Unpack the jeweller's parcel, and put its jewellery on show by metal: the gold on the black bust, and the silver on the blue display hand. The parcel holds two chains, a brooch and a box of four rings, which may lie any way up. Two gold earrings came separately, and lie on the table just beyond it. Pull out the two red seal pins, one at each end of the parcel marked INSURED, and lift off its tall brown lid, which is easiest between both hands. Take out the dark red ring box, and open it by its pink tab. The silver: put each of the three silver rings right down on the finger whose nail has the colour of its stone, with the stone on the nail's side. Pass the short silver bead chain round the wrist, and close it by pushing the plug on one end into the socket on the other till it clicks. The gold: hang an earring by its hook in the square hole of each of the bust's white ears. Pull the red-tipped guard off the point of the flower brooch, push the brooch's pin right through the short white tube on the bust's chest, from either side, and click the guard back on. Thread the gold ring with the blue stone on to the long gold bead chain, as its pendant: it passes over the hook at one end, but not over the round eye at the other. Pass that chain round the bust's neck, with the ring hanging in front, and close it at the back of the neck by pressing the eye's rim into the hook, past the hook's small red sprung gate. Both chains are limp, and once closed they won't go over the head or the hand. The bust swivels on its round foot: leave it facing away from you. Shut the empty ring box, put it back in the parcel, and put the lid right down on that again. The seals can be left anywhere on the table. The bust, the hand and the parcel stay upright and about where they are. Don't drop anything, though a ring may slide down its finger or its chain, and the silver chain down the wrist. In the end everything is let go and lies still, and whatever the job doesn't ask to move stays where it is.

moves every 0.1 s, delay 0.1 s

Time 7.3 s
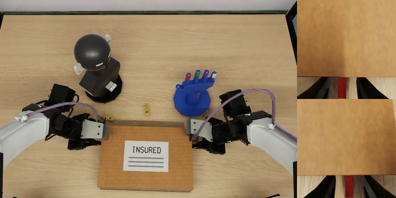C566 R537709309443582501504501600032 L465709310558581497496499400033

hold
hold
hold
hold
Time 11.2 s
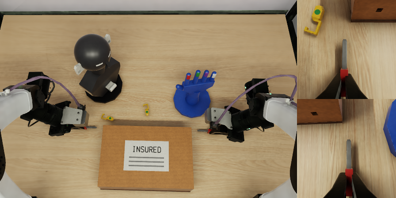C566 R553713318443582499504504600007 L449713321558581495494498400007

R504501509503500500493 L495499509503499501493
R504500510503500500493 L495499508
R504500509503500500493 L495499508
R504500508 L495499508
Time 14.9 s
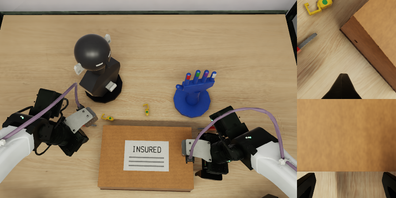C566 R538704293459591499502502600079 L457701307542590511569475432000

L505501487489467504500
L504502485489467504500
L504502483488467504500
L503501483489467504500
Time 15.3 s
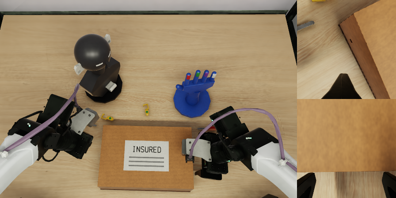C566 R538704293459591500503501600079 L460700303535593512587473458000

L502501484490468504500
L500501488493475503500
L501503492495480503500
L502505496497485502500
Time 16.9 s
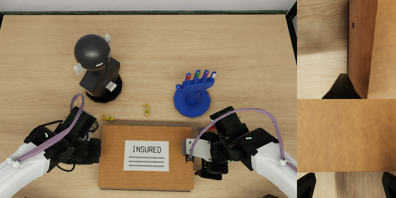C566 R538704293459591500503501600079 L464703297525596511597475496000

L501499503
L501498502
hold
hold
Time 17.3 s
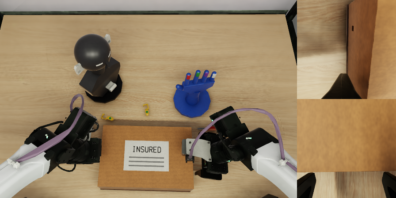C566 R538704293459591500503501600079 L464703298526596513597474496000

hold
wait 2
R497500501 L504500498
R493500502 L509500498
R490498504500499502500 L513499500499500498500
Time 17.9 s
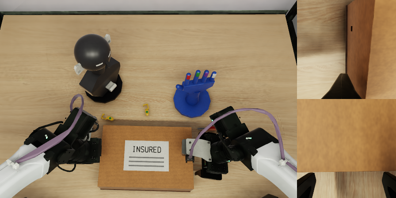C566 R538704293459591500503501600079 L465703298526596513597475495000

R487496505501498504500 L515497503500500495500
R485493508502499506500 L516495507501500493500
R482489510504499509500 L519492509501501491500
R483490510503499508500 L517493507501501492500
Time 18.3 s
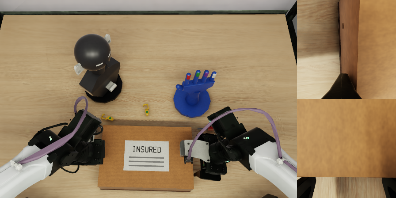C566 R536704293457591499501502600079 L468703298528595513596473494000

R483489510503500508500 L518493506500501492500
R481488511504499509500 L521491507501502490500
R479487512504499510500 L523490508501502489500
R478486512504498511500 L526489509501502488500
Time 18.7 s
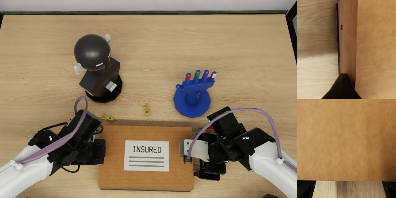C566 R536704293457590499502502600079 L468703298528595513596473495000

R476485513505498512500 L528488509502503487500
R474484514505497513500 L531487510502503485500
R473484514505497514500 L532486510502504485500
R473484513505497514500 L531486510502504485500
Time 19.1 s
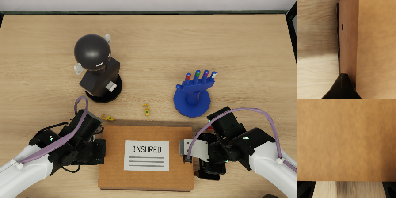C566 R536704293457590499502503600079 L468703298528595513596473495000

R473484513506497514500 L531486510502504485500
R473483514506497514500 L531485510503504485500
R474483513506497514500 L531485510503504485500
R474483514506497514500 L531485510503504485500
R474484513506497514500 L531485510503504485500
R474483513506497514500 L531485510503504485500
R474483513506497514500 L531485510503504485500
R474472513506497514500 L531474510503504485500
R474460513506497513500 L530462509503504485500
R474446513505497513500 L530448509502504485500
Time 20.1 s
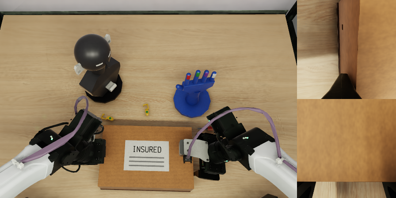C566 R536704293457590498503503600079 L468703298527595512596473496000

R474434512506497514500 L530436508502504485500
R468429512506497514500 L523431507503504485500
R460429511507497515500 L515432504503504485500
R445442510507497516500 L500449500501505485500
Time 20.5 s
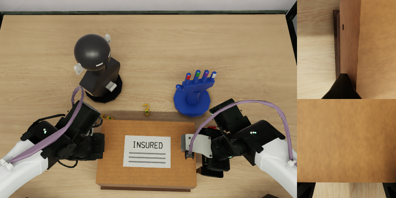C566 R536690294459591499503503600079 L467689299527595513596473497000

R434456508506497517500 L489465496500506486500
R435468507506498517500 L492478494499508486500
R431472510506498517500 L490484493499509486500
R428471515508499517500 L487489491498510487500
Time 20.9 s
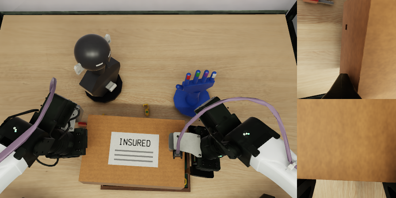C566 R526686291459591498503504600080 L457683299527595514596473500000

R436470518509499518500 L496491491498510487500
R440469519510499518500 L500493490498510487500
R438470518510500518500 L499495488497511487500
R428468516511499519500 L488496487496510487500
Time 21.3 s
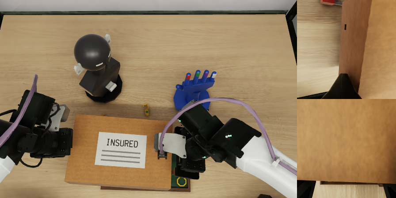C566 R518686291459591498505504600080 L450682298528595514596472497000

R432468516511498519500 L493496488497508487500
R438468516510498519500 L500496487497509487500
R436467516510499519500 L499497485498510487500
R425467514510499520500 L489497485497508487500
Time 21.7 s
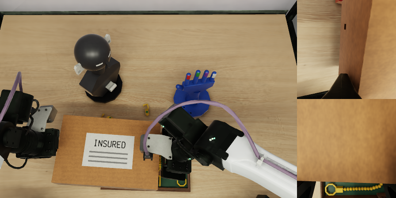C566 R510686291459591499505503600080 L441682298528595513596472497000

R430467514510498520500 L494497486496507487500
R436468514509499520500 L501497485496508487500
R435466514509500520500 L501497485496510486500
R438465513509499520500 L504497486496507486500
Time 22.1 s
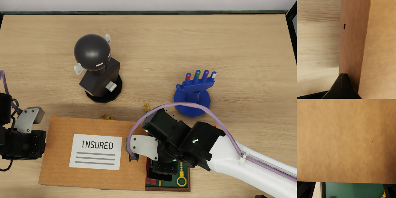C566 R501687291459591500505502600080 L433682298527595514596473496000

R427464513509499521500 L495496485496506485500
R432466512509500520500 L500495485497507486500
R438465513509500520500 L507494485496507485500
R433467512509500521500 L504494485496506485500
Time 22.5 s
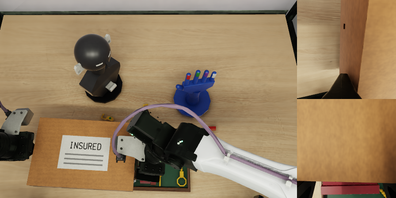C566 R492687290459591501505501600080 L424684297527595513596473497000

R426468511508501521500 L500495484496506484500
R428467512508500522500 L503494484495504484500
R431467512508501522500 L507494484495505484500
R430467511508501522500 L508494484495507484500
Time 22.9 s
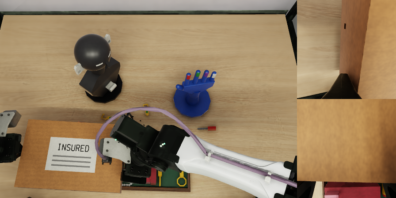C566 R486688289459591501505502600080 L417685297527595513596473497000

R433463512508501522500 L511493483495505484500
R437463512508500523500 L516494482494503483500
R433465511508501523500 L514495480494504483500
R437463511508501523500 L518494481494504483500
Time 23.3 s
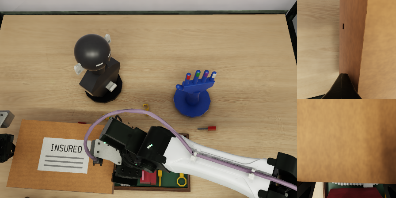C566 R481690289460592501506502600080 L412686297528595513596473493000

R438462512508501524500 L519493481493503483500
R439463512508501524500 L522493481493503483500
R429464511508501524500 L512495479492503483500
R429464511508501524500 L513496479492502482500
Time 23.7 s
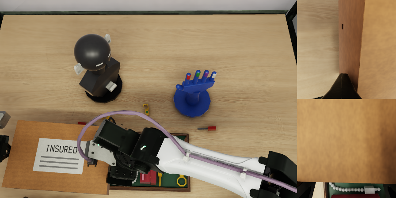C566 R477690289460592501506501600080 L408686297528595513596473491000

R434464511508501524500 L518496478491502482500
R431465510508501524500 L516498477491503482500
R435462511508501525500 L520495478492503483500
R436462511508501524500 L522494478491502482500
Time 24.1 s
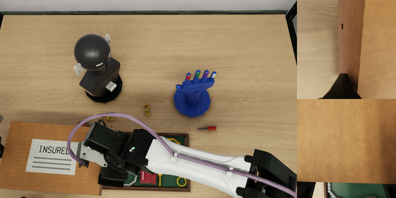C566 R470692288460592502507501600080 L402688296528595513596473492000

R438463510508501524500 L525494477491502482500
R431470511508501525500 L519504476491503482500
R433470510508501525500 L520504476491502481500
R429477509507501525500 L518511474490502480500
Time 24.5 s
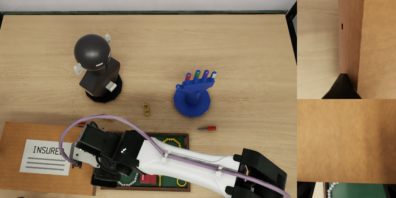C566 R466694288460592502506501600080 L398690296528595513596473492000

R434473510507502525500 L523508475490502481500
R436476511508502525500 L526513476491502482500
R439478512508502525500 L530515476491502481500
R442478512508502525500 L533517475490502481500
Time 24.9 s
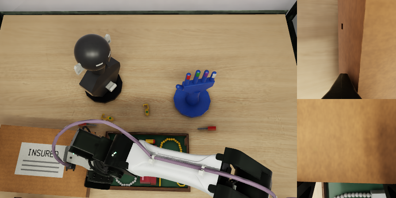C566 R462698287460592502507501600080 L394694295528595512596473492000

R443478512507502525500 L535515475490501480500
R445475512507502525500 L536510475490501481500
R446474511508501525500 L538507474490501480500
R447474511508501525500 L540506474489501480500
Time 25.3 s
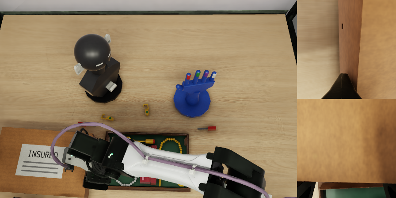C566 R461703287460592502507501600080 L392700296527595513596474491000

R449474511507501525500 L541507473489501479500
R449475511507501525500 L542507472489500479500
R449475510507501525500 L542507472489500479500
R449473510507501525500 L542503472489500479500
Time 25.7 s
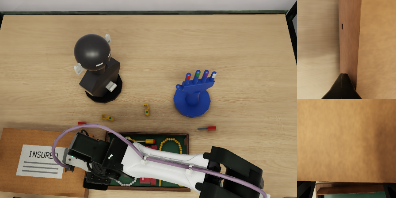C566 R460704288459591502507500600080 L392703296527595513596474490000

R450472510507501524500 L543501472488500478500
R451471510507501523500 L544498471488500478500
R451471510507501523500 L544497471488500478500
R452470510507501523500 L545497471488500478500
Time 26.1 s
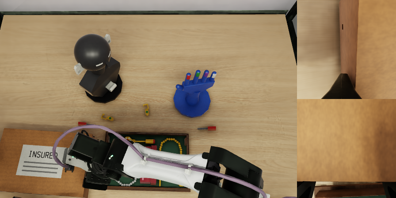C566 R460705288458591503507500600080 L392704296526596514596475490000

R452470510507501523500 L545497471488500478500
R452470509507501523500 L545497471488500478500
R452470509507501523500 L545497471488500478500
R452470509507501523500 L545497471488500478500
R460474509506501520500 L537497476489500481500
R468478509505501516500 L529497480491500484500
R476482508504501513500 L521498485492500487500
R484486508503501509500 L514498490494499490500
R491490507502501506500 L506497494495499494500
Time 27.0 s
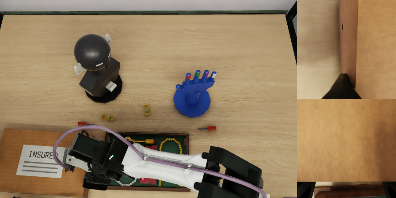C566 R460706288458591503507500600080 L392704296527595513596474490000

R499493507501500503500 L498497499497499498500
R506490505500500501500 L492487501498499499500
R513487504500500499500 L486479503498499501500
R520479505500504499500 L503474500499500500514
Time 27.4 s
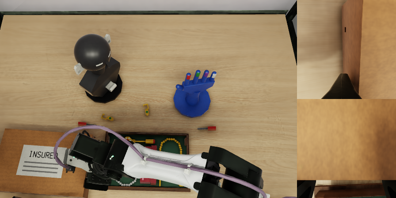C566 R461707287460592501507501600080 L389702299525596514597476490000

R525470506501508500500 L524474494498502499508
R525463506502510502500 L542477487497503497506
R526465507502514503496 L552477485498503497500
R528472509502518503500 L555482483497502496505
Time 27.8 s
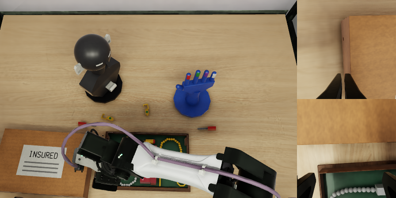C566 R468702287462593502510502599079 L392696301521596517597481486006

R532480510501520502500 L556487482497501495506
R524485510502518501500 L545492484496500494505
R523483511502518502500 L544492485496499495508
R523481512503519503500 L545492486497499495507
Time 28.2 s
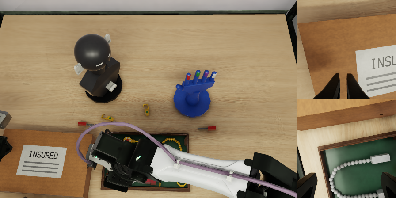C566 R478697287464593506524503597076 L406690299520596519597484480013

R529481511502521502500 L551491485497500496505
R523482512503518503500 L542492485497499496500
R522481512503519503494 L540493485497498496508
R525484511503520502494 L540495485496497496508
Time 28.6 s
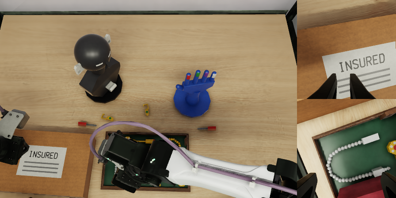C566 R485695287465593511536503593075 L418686299520596522596486474019

R530485511502521501500 L546495485496499497505
R525485511502518501500 L535496485496498498500
R525484512503519501500 L531497485496496500505
R527485511503520501500 L530499486496495502505
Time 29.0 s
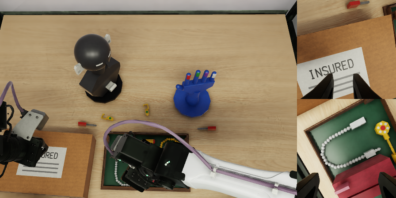C566 R493691288467593516549503587071 L432682298523594525594485469026

R533486510503521500500 L537498487497498504500
R527487510503518501500 L527499490497497503500
R527485511503519501500 L524498494500495504500
R528487510503520500500 L525497499502494505500
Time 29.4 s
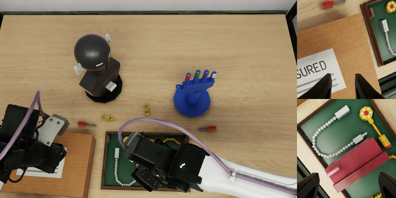C566 R501688288470593520561503579071 L445682294523595522592486464029

R534488510502522499500 L535494499505498506500
R528489510503518500500 L526494502505497505500
R529488510503519500500 L525492507508496505500
R529489510503519500500 L526494509509496505500
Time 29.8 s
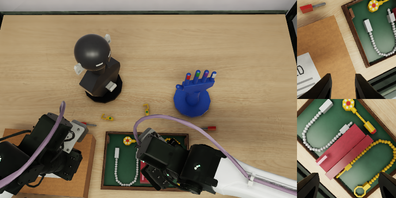C566 R509686289474594523570502571071 L455681291522595524590490457029

R531489509503519499500 L531494507510499506500
R530489509503518499500 L530493508510499505500
R521491509503514499500 L516492511509496503500
R520493508503513499500 L505492513507494502500
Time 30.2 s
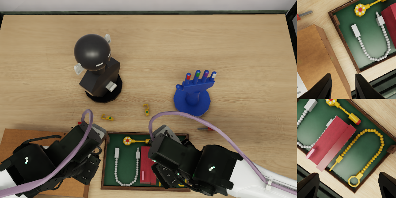C566 R517683289477594526580502560071 L467682290517595527588498452029

R519494508503513499500 L497491512506494501500
R520493509503513499500 L496492509505496501500
R519491509504513500500 L497493508504497501500
R517492509504512500500 L497493507504497501500
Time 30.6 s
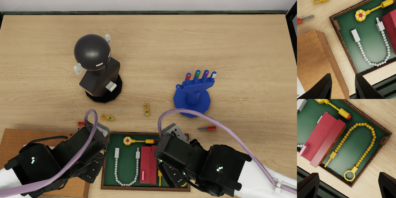C566 R521682289480594527584502554071 L467682291516594530589499454029

R515494508504511500500 L497494506503498501500
R515494508503510499500 L498496504
R514495508503510499500 L498499502
R513494509503509499500 L498500500
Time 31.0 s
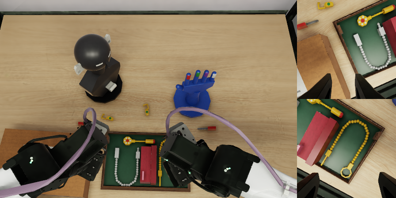C566 R524682289483594528587502549071 L467680293516593533590501456029

R510494509504508500500 L498501500
R507494508504506500500 L498501499
R505495508505506500500 L498501499
R504495508504505500500 L498501499
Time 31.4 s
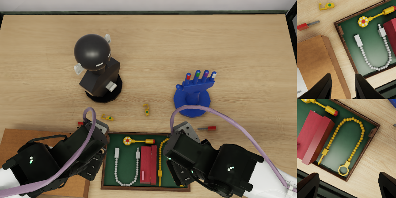C566 R526681289484595528588501547071 L466680293516593534590501456029

R503496508504505500500 L499501499
R503496508504504500500
R502496507504504500500
R501496506503503501500
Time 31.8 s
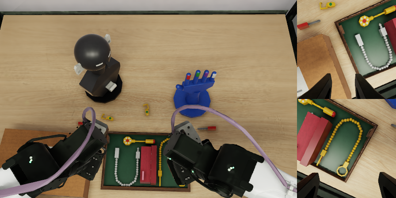C566 R527681290485594530590500545071 L466680293515593533590501456029

R500497504502502501500
R499497503
R498498502
R498499501
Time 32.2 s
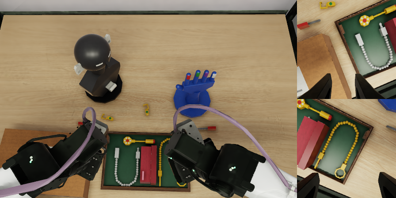C566 R527680291486594532590499543071 L466680293515593533590501456029

R498499500
R497499500
R498499500
R498499500
R498499500
R498499500
R498499500
R498499500
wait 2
R499499501499494501500 L513506497502496498520
R500499503497489502500 L527512493505493497520
